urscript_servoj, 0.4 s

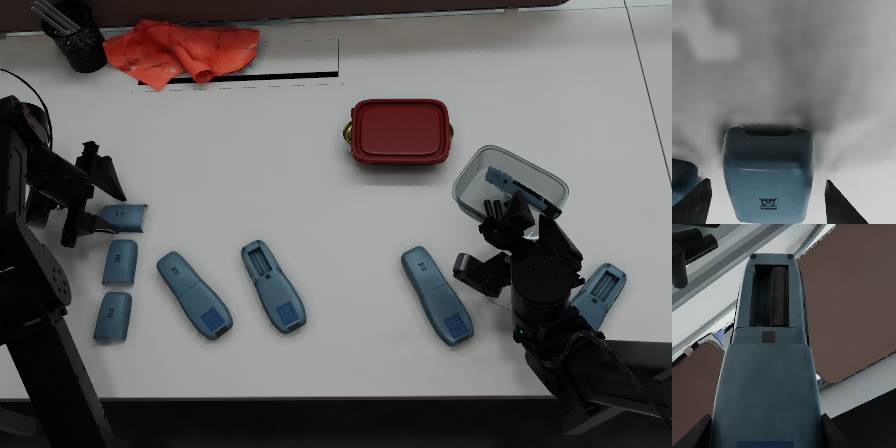R joints 29 102 32 56 35 -133, 412 -177 112, 97 -8 -21, 20 75 63, 51. L joints 25 142 128 -80 20 -65, 444 437 20, 0 -35 -94, 100 0 0, 55. Camera 13 8 882, 43 9 -90, 5 -100 -8
servoj([0.4975, 1.7800, 0.5640, 0.9785, 0.6048, -2.3172]) # right
rq_move(107) # right
servoj([0.4339, 2.4793, 2.2397, -1.4034, 0.3452, -1.1343]) # left
rq_move(94) # left

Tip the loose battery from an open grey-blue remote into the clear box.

servoj([0.4972, 1.7920, 0.5641, 0.9964, 0.6385, -2.3236]) # right
rq_move(226) # right
servoj([0.4339, 2.4788, 2.2395, -1.4034, 0.3466, -1.1343]) # left
rq_move(95) # left
